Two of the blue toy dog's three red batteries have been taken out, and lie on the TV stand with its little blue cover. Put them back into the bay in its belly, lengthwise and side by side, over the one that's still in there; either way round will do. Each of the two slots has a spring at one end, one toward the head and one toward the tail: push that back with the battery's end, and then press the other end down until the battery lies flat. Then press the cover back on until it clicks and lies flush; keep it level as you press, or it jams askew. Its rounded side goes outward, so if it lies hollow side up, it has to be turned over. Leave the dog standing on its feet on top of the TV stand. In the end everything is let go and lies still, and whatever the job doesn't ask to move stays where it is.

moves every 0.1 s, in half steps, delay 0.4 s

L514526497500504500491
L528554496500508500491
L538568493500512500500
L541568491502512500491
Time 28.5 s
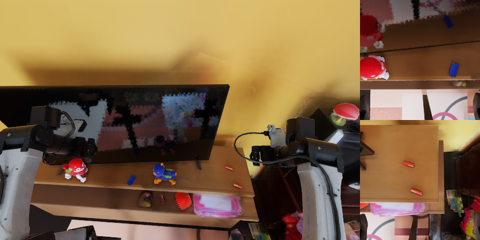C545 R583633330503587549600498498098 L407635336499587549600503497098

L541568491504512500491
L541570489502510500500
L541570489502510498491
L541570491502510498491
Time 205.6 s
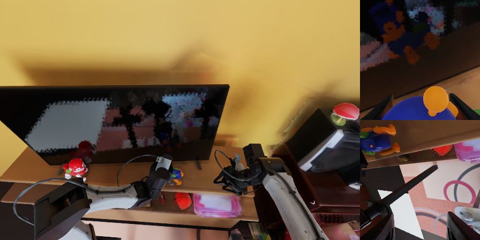C545 R543663315444582513578558474049 L485681349517537591596514476051

L430540503504468522490
L432538503504468522490
L432538501504468522490
L432538501503468520490
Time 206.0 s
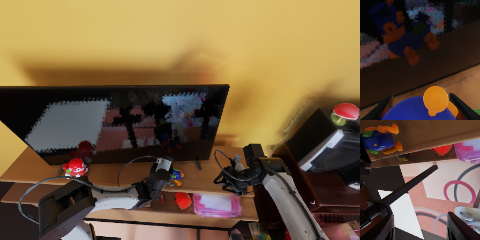C545 R543663315444582513578557474049 L486683349518536591596514476051

L436530503505468518490
L446510506507472514490
L456502505509476509490
L462502505507480510490
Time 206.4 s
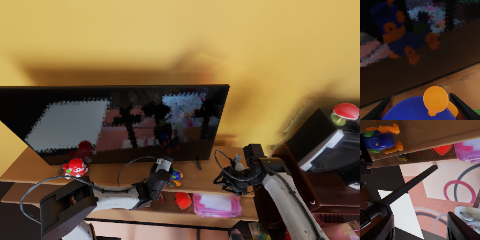C545 R543663315444582513578557474049 L484687349515538591596517477051

L470502502505484508490
L478502502504488506490
L486502501502492506490
L490502501
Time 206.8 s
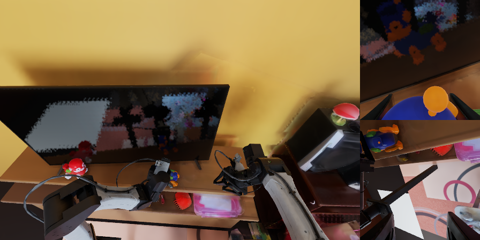C545 R543663315444582513578557474049 L480688349507537593597520485051

L496502500
hold
hold
hold
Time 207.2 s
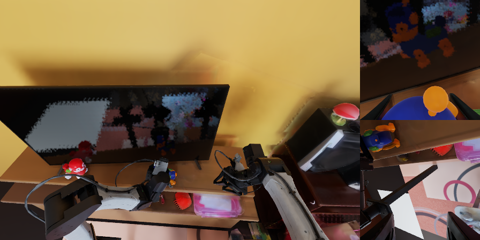C545 R543663315444582513578557474049 L477687350501535594597523490051

L502502500500502500514
L502502500500502500510
L502502500500502500508
hold
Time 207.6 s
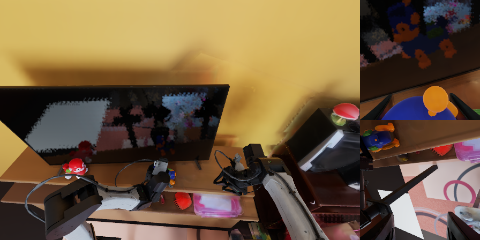C545 R543663315444582513578557474049 L477687350500535594597523491051

hold
hold
L504490500501498488514
L504478500502496474514
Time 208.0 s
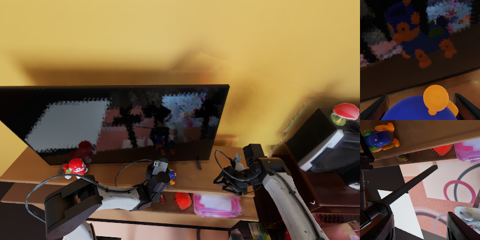C545 R543663315444582513578557474049 L476688350500535594597524491061

L504466500503492462516
L504450502507490453510
L506434502509492457505
L506424504511494463500
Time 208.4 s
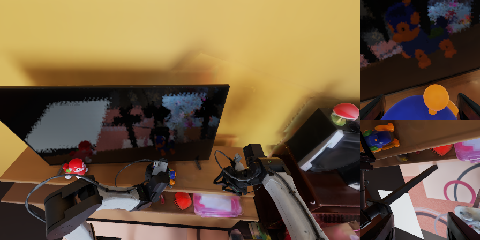C545 R543663315444582513578557474049 L476688350500534594597522491071

L504434474508494473500
L502446444505494480500
L502454448505494482500
L498452450508492479500
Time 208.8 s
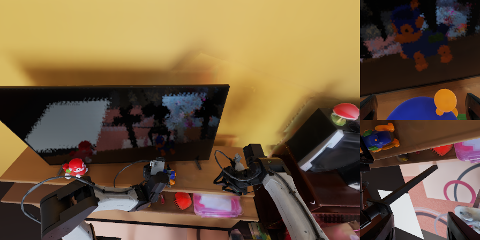C545 R543663315444582513578557474049 L477685349502533594600508495084

L494458450509490483500
L494458446509490485500
L496458468509490483500
L494458476511490481500
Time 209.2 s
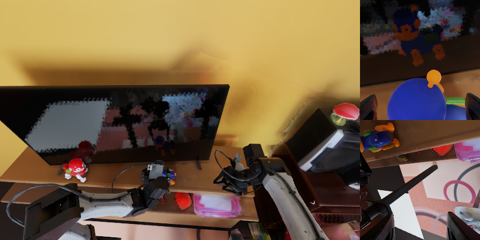C545 R543663315444582513578557474049 L477681342504535594600505494084

L494460476509492483500
L494462472509494485500
L496462478509494485500
L497464480509494485500
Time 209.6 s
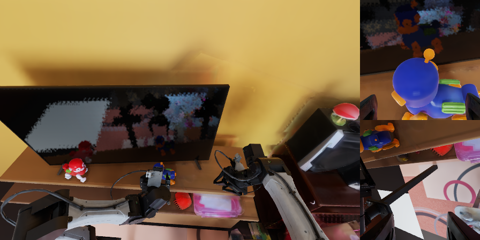C545 R543663315444582513578557474049 L477680334503534594600504496084

L497468482509496487500
L497466482509496487500
L495468482509496487500
L497468486507496487500
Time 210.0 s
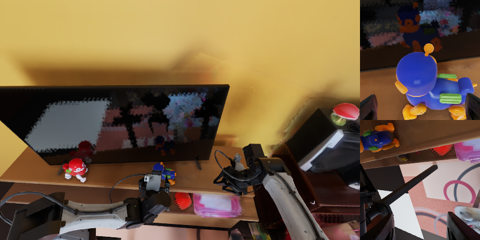C545 R543663315444582513578557474049 L477679330503533594600504495084

L496468494507494487500
L498468498507494487500
L500468500507496487500
L500470500507496487500
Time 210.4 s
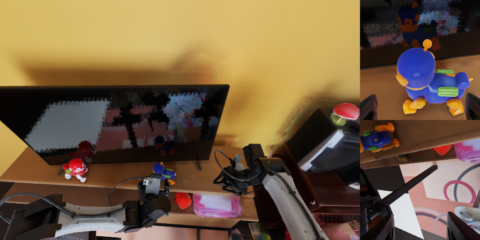C545 R543663315444582513578557474049 L476678327504532595600504495084

L500470500505496490500
L500474500505496490500
L502482500503498492500
L504488500
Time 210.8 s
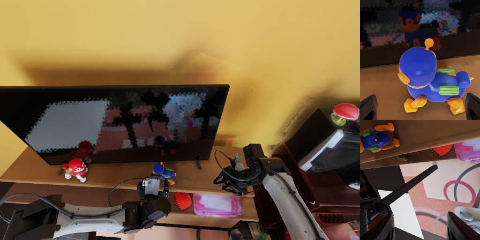C545 R543663315444582513578557474049 L476678327503531595600503495084

L506492502
L506494502
L506494502
L504494502
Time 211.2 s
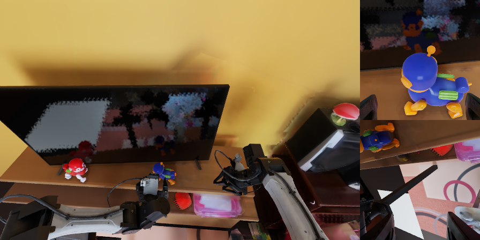C545 R543663315444582513578557474049 L475676327503530595600500497084

L504494502
L504496502
L504496500
hold
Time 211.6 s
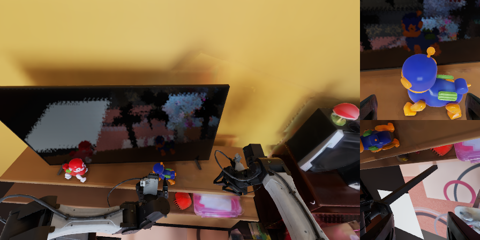C545 R543663315444582513578557474049 L476675327503529596600499497084

hold
hold
hold
hold
hold
